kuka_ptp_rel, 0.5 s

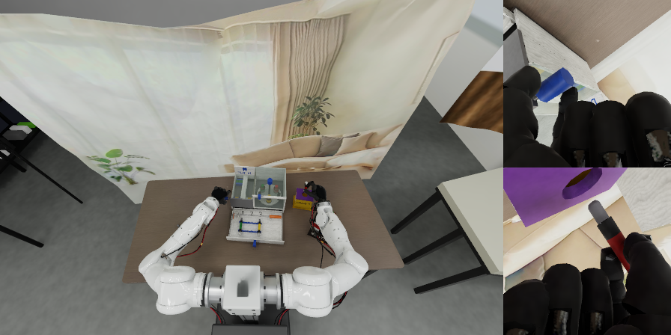R joints -60 -41 40 -59 -1 -16 -31, 609 -343 182, 49 85 -20, -86 50 -1, 12, tips -17 -143 193, 1 -154 177, -18 -126 102, 0 -129 94, 5 -127 81. L joints 63 -50 -47 -94 66 5 -20, 554 156 155, 15 -27 -95, 98 -7 17, 33, tips -25 139 192, -12 172 189, -16 121 101, -5 122 92, 9 124 83. Camera -127 -53 1317, 62 3 -78, 1 -100 -3

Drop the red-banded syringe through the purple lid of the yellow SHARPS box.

R: PTP_REL {A1 0.39, A2 -3.40, A3 -0.77, A4 6.50, A5 -2.15, A6 -3.17, A7 -1.28}
R: GRIP(0.0)
L: PTP_REL {A1 0.78, A2 9.19, A3 0.03, A4 -6.19, A5 -2.04, A6 -15.32, A7 8.78}
L: GRIP(35.6)
